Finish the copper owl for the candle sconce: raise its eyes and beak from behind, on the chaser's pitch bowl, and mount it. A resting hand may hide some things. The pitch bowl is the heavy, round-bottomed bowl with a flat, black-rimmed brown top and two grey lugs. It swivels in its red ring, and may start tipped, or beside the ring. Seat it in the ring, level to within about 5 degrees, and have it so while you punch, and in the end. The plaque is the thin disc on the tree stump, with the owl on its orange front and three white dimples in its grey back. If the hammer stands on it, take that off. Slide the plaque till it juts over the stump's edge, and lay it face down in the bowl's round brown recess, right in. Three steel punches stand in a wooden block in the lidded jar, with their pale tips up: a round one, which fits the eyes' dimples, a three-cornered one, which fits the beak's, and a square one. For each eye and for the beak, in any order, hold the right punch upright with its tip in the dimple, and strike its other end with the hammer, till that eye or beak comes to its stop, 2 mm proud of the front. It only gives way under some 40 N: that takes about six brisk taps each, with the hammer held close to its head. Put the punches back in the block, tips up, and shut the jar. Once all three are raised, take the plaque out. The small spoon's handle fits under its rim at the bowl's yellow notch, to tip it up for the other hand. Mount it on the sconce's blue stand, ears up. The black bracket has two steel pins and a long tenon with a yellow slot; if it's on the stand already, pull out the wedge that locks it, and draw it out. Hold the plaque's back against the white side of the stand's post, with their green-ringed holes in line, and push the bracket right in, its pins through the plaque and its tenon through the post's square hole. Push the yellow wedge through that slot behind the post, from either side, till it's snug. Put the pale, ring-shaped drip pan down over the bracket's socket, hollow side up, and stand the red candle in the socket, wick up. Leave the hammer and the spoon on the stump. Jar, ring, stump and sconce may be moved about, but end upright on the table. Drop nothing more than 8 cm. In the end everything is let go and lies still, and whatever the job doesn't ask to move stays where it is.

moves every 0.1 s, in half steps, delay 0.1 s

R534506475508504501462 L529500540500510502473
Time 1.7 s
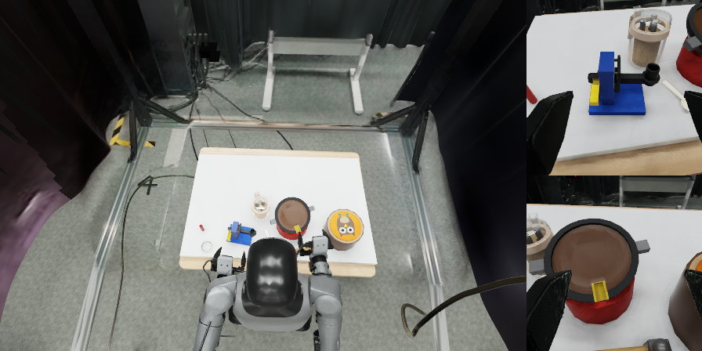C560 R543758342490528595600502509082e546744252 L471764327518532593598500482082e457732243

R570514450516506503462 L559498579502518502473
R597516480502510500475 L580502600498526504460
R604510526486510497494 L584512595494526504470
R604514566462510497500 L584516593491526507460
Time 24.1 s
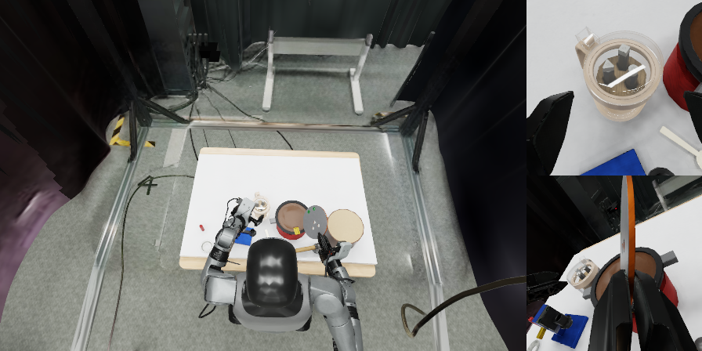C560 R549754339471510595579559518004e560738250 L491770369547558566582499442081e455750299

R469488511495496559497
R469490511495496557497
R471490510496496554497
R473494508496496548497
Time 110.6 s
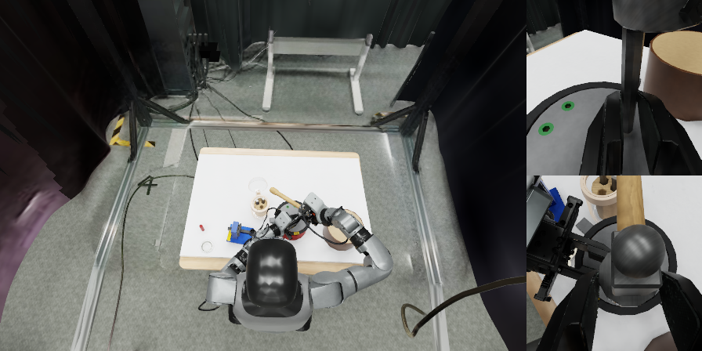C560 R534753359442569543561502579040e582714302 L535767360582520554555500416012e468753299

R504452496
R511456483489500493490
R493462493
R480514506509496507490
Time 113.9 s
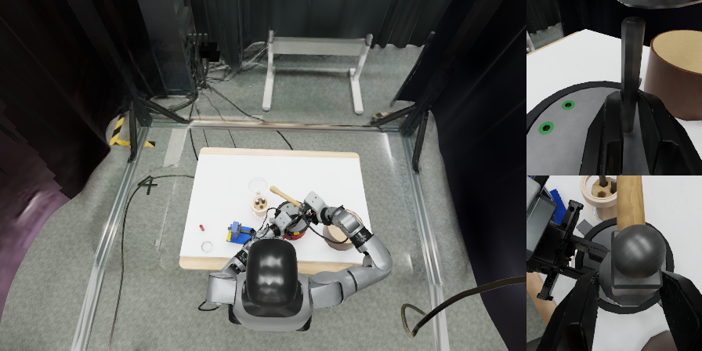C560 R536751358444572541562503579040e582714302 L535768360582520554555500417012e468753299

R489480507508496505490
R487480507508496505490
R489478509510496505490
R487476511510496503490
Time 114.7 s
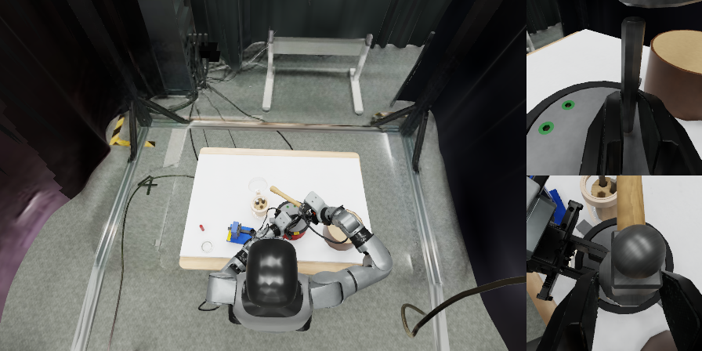C560 R536751358444572541562503579040e582714303 L535768360582520554555500417012e468753299

R487476509510496505490
R487476511510496503490
R487476509510496505490
R485476511506496503490
R483476513504498502490
R485524513
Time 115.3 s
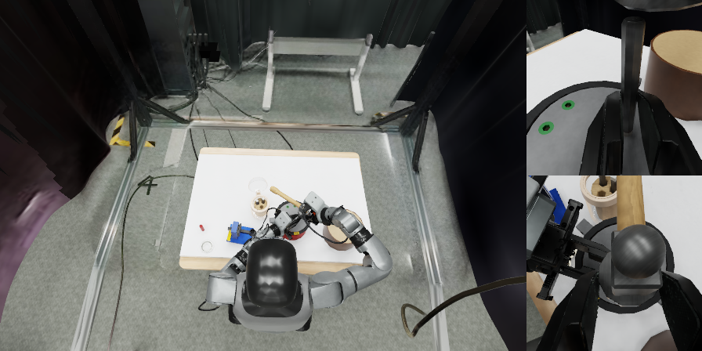C560 R536751358445572541562503579040e582715303 L535768360582520554555500417012e468753299

R489576509504498504490 L500502500
R491514509508496503490
R502450496
R507454483491500493490
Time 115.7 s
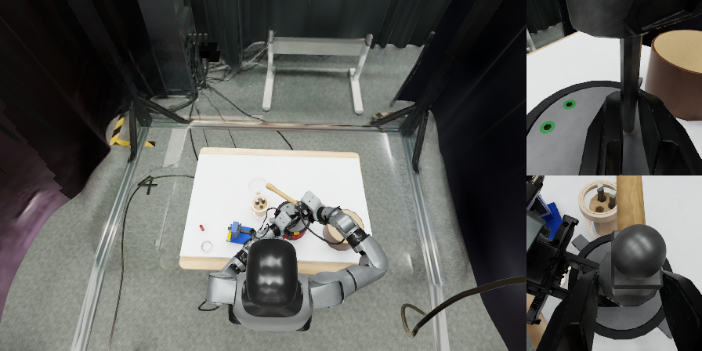C560 R535753360445572542562501579040e581717304 L535768360582520554555500417012e468753299

R492460495
R481514508509494507490
R485566509508494505490
R487508511510496505490
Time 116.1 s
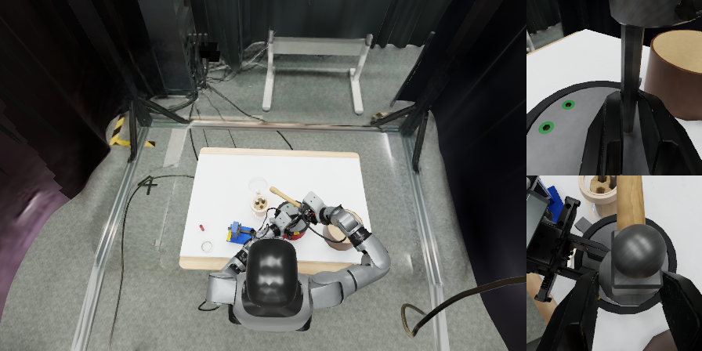C560 R534753359443571542562503578040e581715304 L535768360582520554555500417012e468753299

R500450496
R507454483492500495490
R492460495
R481514508509494507490
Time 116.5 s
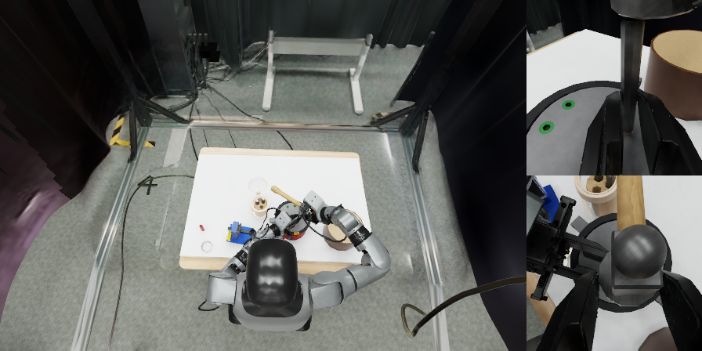C560 R536752359446573541563503578040e581715304 L535768360582520554555500417012e468753299

R485566509508496503490
R487510511510496503490
R502450496e499484508
R507454483490500495490e502480506
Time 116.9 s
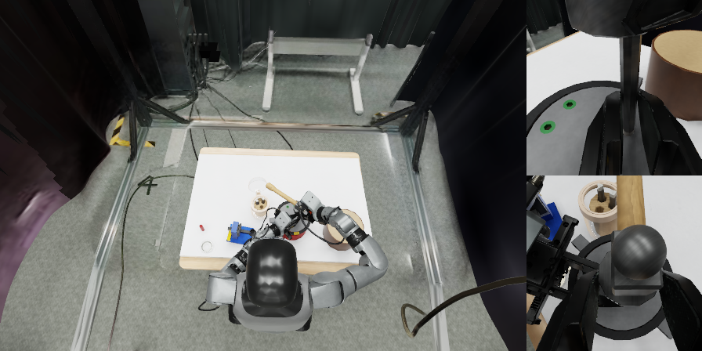C560 R533753361442569544561501579040e581718304 L535768360582520554555500417012e468753299

R494460495
R483466507508494505490
R485474507510494505490
R485474507510494505490
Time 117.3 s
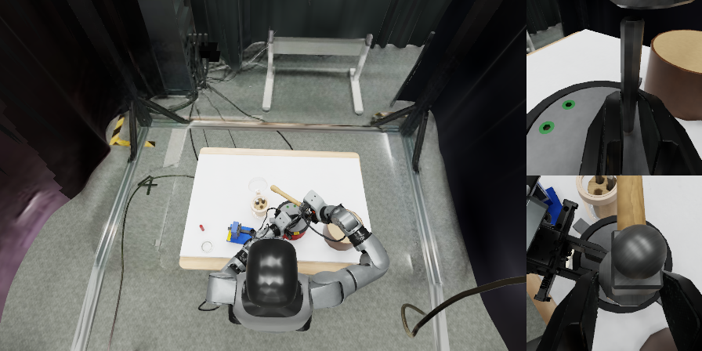C560 R536751359446574541563503578040e581716304 L535768360582520554555500417012e468753299

R485476507510494505490
R487474509510496503490
R487474511510496503490
R487474511510496505490
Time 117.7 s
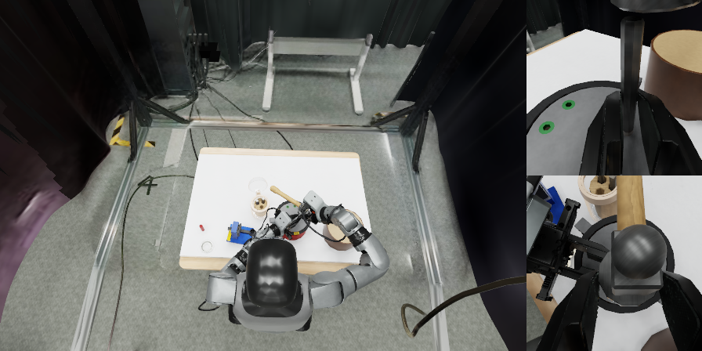C560 R536752358446574540563504578040e581716304 L535768360582520554555500417012e468753299

R485474509510496505490
R487474509510496505490
R487474509510496505490
R485476507510494505490
R485476509510494505490
R487476509510496505490
R487476511510496503490
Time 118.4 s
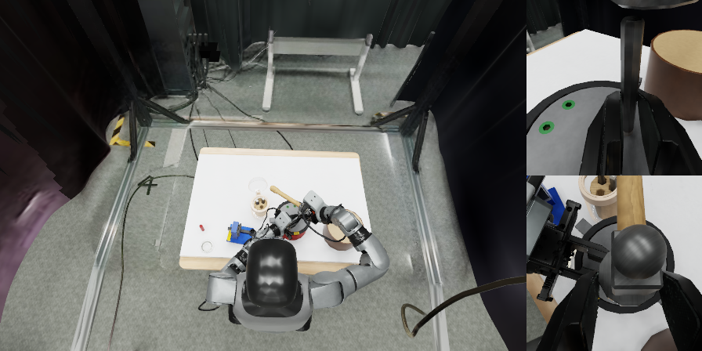C560 R536751358445574540563504578040e581716304 L535768360582520554555500417012e468753299

R487476509510496503490
R487476509510496503490
R487476509508496505490
R487476509508496505490
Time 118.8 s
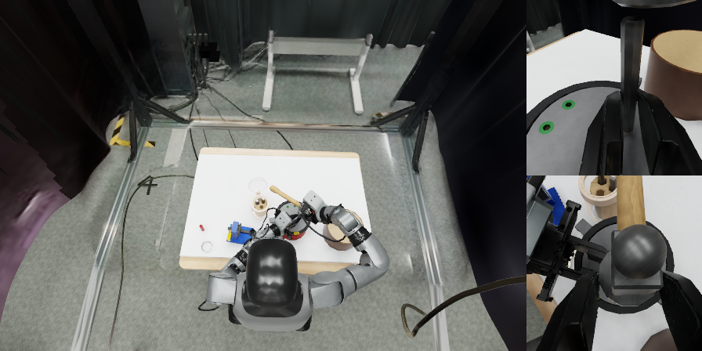C560 R536751358446574540563503578040e581716304 L535768360582520554555500417012e468753299

R487476509508496505490
R487476509508496505490
R487476509510496505490
R487476509510496505490
R487476509510496505490
R487474509510494505490
R487474509510496505490
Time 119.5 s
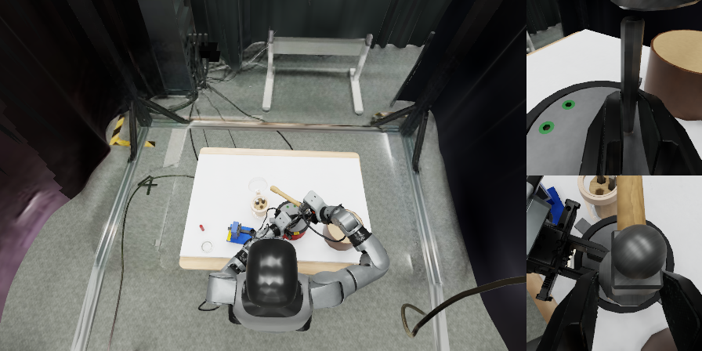C560 R536751358446574540563504578040e581716304 L535768360582520554555500417012e468753299

R487476511510496503490
R487476509510496503490
R485476509508494503490
R487476509508494505490
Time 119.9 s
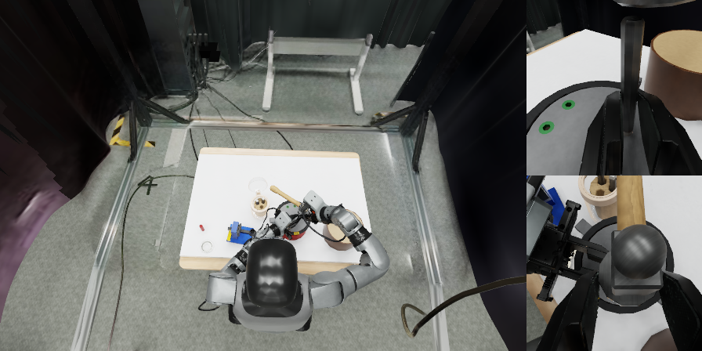C560 R536751358446574540563504578040e581716304 L535768360582520554555500417012e468753299

R487478509508496505490
R487480509508496505490
R489478509510496503490
R487478509510496503490
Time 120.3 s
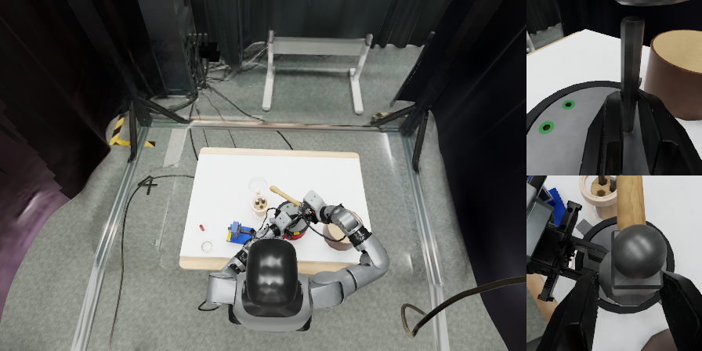C560 R536751358445574540562504578040e581715304 L535768360582520554555500417012e468753299

R487478509510496503490
R487448509510496503490
R487418507508496505490
R487418507508496505490
R486446505508496505490 L500476500
R490472505506496503490 L500454500
